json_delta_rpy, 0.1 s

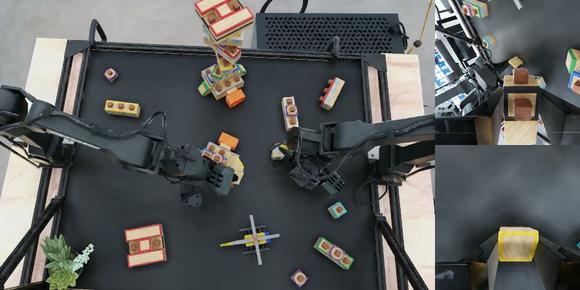R -25 -232 16, -24 23 -94, 69 72 0, 31. L -63 -32 156, 0 -81 -59, 39 54 -74, 31. Camera -223 -13 959, 28 2 -96, 5 -100 0

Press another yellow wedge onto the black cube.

{"right": {"grip": 0.00}, "left": {"position": {"x": 8.8, "y": 6.6, "z": -0.1}, "rotation": {"roll": 0.3, "pitch": 5.3, "yaw": 4.2}, "grip": 0.00}}
